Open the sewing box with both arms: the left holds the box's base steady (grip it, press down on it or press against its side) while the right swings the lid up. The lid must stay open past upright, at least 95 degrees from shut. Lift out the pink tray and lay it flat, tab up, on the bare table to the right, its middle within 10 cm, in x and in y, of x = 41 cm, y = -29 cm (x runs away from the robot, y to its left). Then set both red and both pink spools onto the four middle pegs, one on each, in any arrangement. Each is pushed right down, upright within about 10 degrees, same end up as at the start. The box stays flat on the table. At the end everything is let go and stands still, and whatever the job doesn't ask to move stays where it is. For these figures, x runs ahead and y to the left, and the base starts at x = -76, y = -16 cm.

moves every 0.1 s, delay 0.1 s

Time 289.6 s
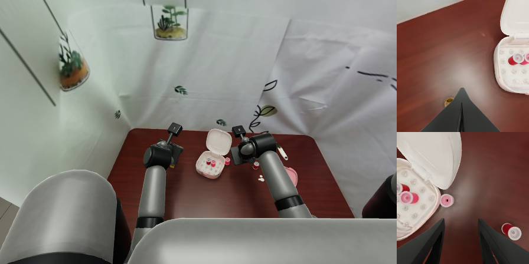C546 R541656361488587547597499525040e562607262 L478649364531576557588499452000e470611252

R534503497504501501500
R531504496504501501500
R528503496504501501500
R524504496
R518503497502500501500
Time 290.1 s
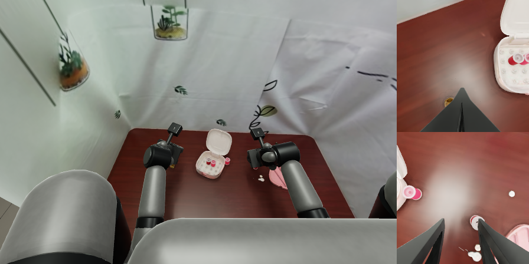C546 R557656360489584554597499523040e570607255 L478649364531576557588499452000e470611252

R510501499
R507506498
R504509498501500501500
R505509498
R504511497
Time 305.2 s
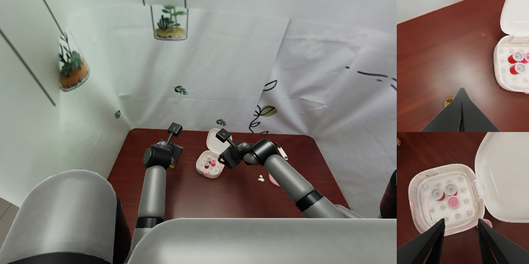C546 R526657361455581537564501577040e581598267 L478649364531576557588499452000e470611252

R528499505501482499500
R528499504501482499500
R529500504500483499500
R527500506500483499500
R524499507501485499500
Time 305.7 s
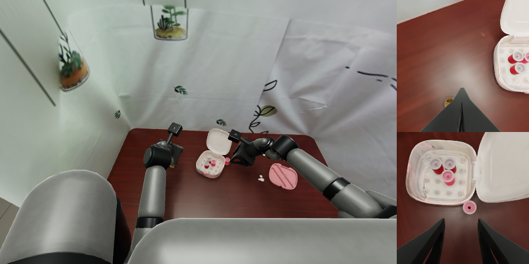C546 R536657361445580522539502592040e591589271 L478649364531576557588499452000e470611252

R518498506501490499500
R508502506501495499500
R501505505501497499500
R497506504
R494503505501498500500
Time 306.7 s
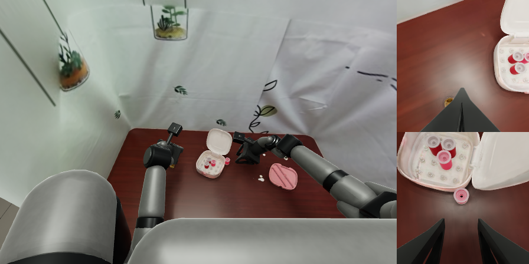C546 R540662364443581514525501597040e590587276 L478649364531576557588499452000e470611252

R499499502
R499498502
R498498502
R499498501
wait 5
R494506501500500500495
R488511502500500500495
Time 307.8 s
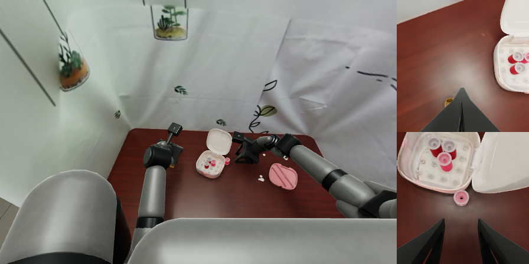C546 R540662364443581514524501597039e589587277 L478649364531576557588499452000e470611252

R488509502
R489506502
R492506505
R493506504
R492505503
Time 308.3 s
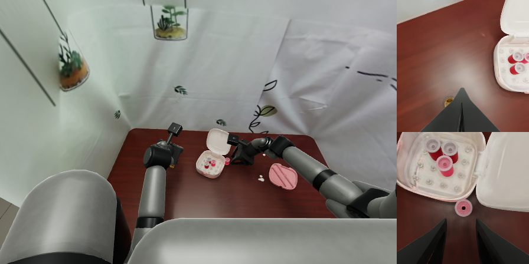C546 R535666364443581512523502597035e585588278 L478649364531576557588499452000e470611252

R494504504
R495504503
R494504503
R494505503
R494504503
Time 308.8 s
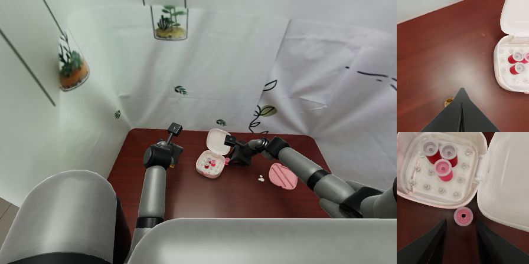C546 R533669365443581513524502597035e583589280 L478649364531576557588499452000e470611252

R497502503
R498500503
R500500502
R500500502
R500501502
hold
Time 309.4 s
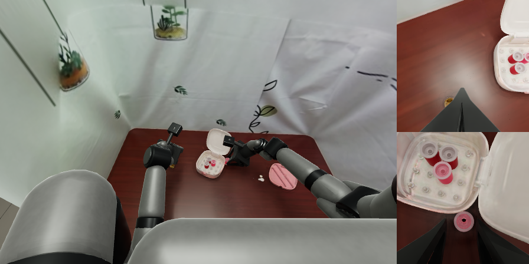C546 R532669365443581513523501597035e581589280 L478649364531576557588499452000e470611252

hold
hold
R500500501
R500501502
R501501502500501500495
R500500501500500500495
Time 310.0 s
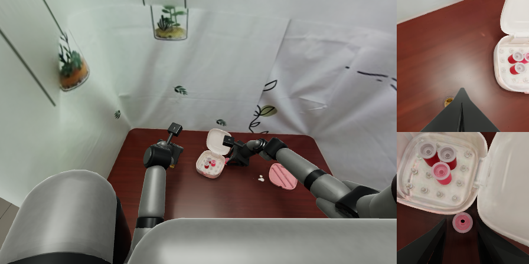C546 R532669366443581513524501597033e581589280 L478649364531576557588499452000e470611252

R500499501500500500490
R500500501500500500490
R501500501500500500490
R500500500500500500490
R500500500500500500495
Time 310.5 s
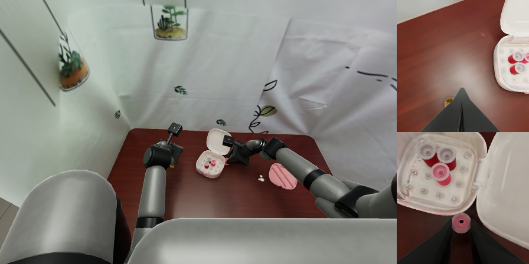C546 R532669366443581513524501597020e581589280 L478649364531576557588499452000e470611252

R501501499500500500495
R501501499500500500495
R501501499500500500505
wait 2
R510492497
R520482495
R530475492499501499500
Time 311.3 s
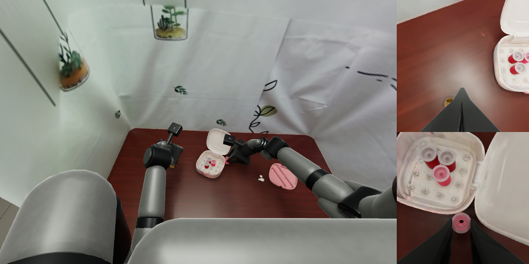C546 R533666366442580514523499597020e583589279 L478649364531576557588499452000e470611252

R535472490499502499500
R518481491499509500500
R501494489498516499500
R482502488499518500500
R476504488499517501500
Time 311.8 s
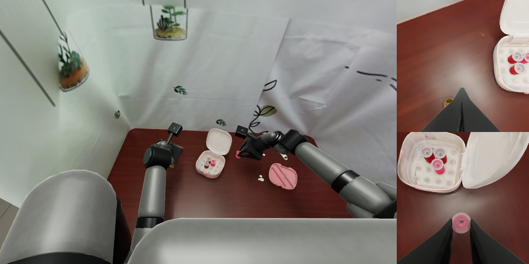C546 R540654364448581525541498591020e592588271 L478649364531576557588499452000e470611252

R478504491499518501500
R475502491499518502500
R475502492499518502500
R475502492499518502500
R475501492500518502500
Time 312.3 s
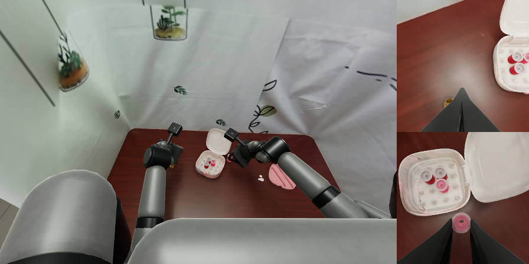C546 R530655360459582540568499574020e583597265 L478649364531576557588499452000e470611252

R476500493500519502500
R477501493499519501500
R478501494500519501500
R478500495500517501500
R481501494499515501500
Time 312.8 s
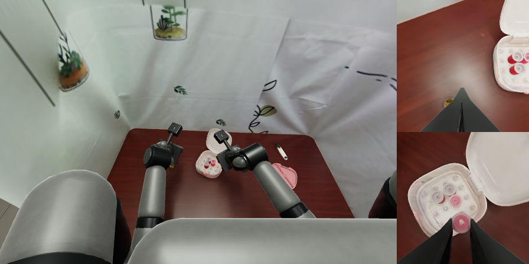C546 R520655358473581552588499548020e566606259 L478649364531576557588499452000e470611252

R484500495500512501500
R487504495500508501500
R492508495499506501500
R495509497499505500500
R494508499500504500500
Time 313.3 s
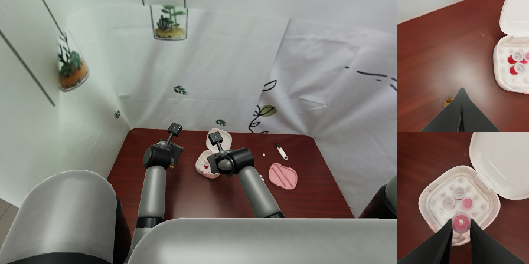C546 R515656356480581555593499536020e554609255 L478649364531576557588499452000e470611252

R495507499500504500500
R495507498500504500500
R496505498
R498503499
hold
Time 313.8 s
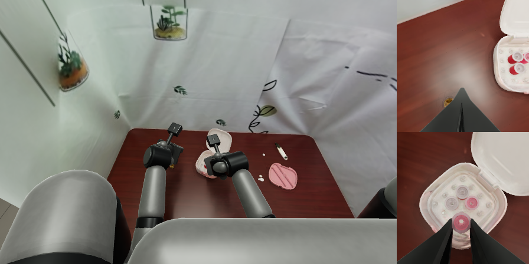C546 R513659356482581555595499531020e549609254 L478649364531576557588499452000e470611252

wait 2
R499502501
R499503502
R500509502
R500512502
R501512501e493501497
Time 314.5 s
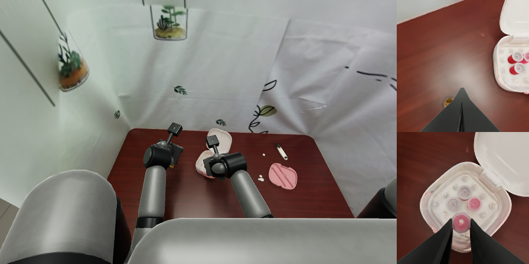C546 R512661356482581556595499531020e549609254 L478649364531576557588499452000e470611252

R502509501e492501497
R499507500
R498508500
R499508502
R498508503
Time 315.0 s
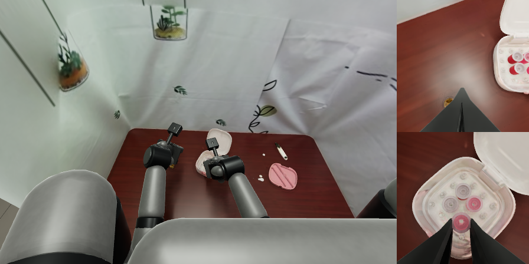C546 R513665356483581556595498531020e547609254 L478649364531576557588499452000e470611252

R499507504
R499504503
R501501502
R501500502
hold
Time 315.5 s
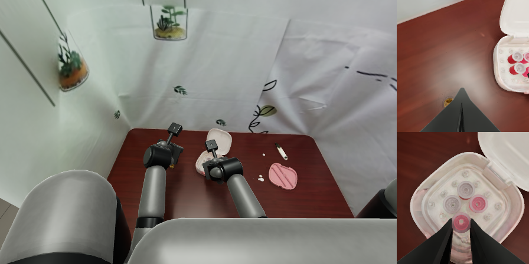C546 R512667356483581555595499531020e546609254 L478649364531576557588499452000e470611252

hold
hold
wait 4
R501502501
R503502503
R502505502
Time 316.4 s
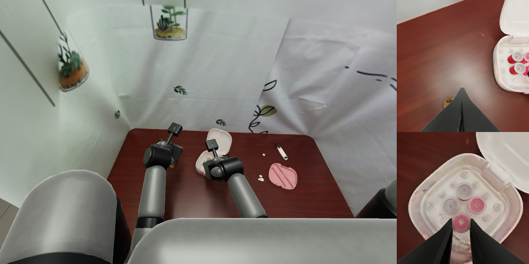C546 R513667357483582555595499531020e546609255 L478649364531576557588499452000e470611252

R501507501
R499506500
R500502500
hold
hold
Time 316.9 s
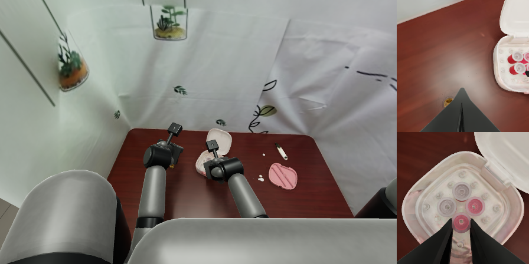C546 R513669358483581555595499531020e546609255 L478649364531576557588499452000e470611252

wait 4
R500501500500500500514
R500501500500500500507
hold
hold
hold
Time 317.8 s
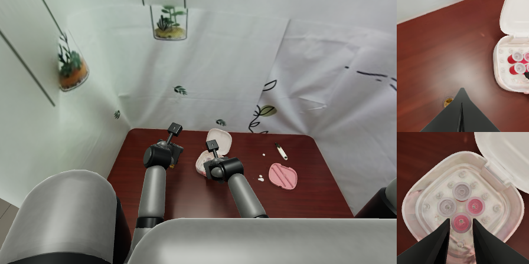C546 R513669358483581555595499531027e546609255 L478649364531576557588499452000e470611252

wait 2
R500489500
R500476500
R499469500
R497470497
R503472487500500500523
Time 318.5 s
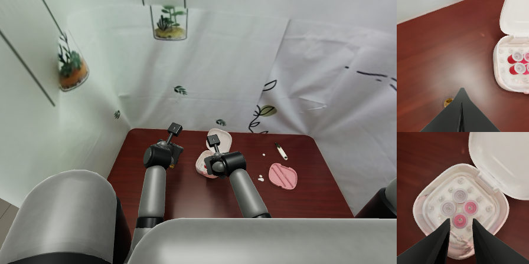C546 R514659358483582555595500530027e547609254 L478649364531576557588499452000e470611252

R506472477500500500523
R504486481499500500514
R500502487
R499505494
R499503496
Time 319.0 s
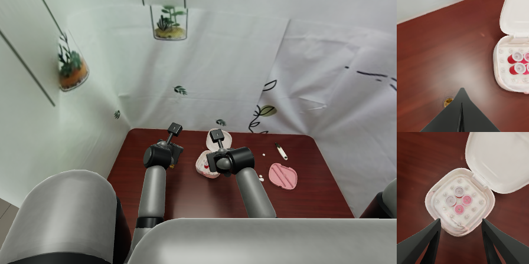C546 R516649354483580557595500530049e549610251 L478649364531576557588499452000e470611252

R499503496
R498503496
R499503497
R499502499
R499501499
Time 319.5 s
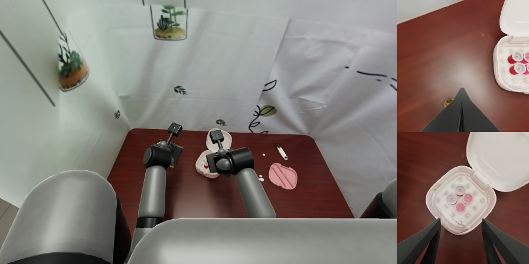C546 R515650353483581556595500530049e549610251 L478649364531576557588499452000e470611252

hold
hold
hold
hold
hold
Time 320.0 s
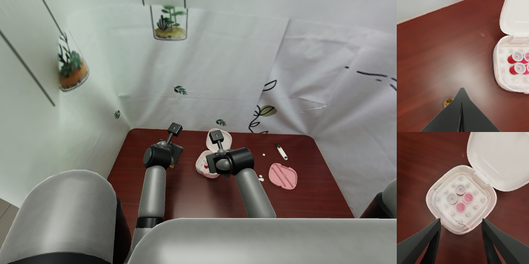C546 R515650353483581556595500530049e549610251 L478649364531576557588499452000e470611252

hold
hold
hold
hold
hold
